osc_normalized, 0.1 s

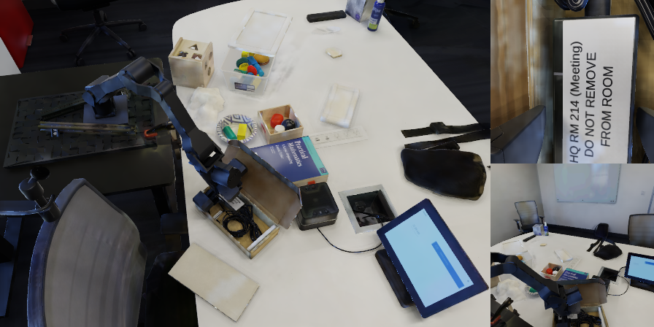R 344 -326 44, 34 -1 -94, -82 -48 -29, 50. Camera 243 -975 1045, 14 60 -79, 97 -22 1

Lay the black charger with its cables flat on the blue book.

[-0.003, -0.003, -0.014, 0.000, 0.000, 0.000, -0.21]
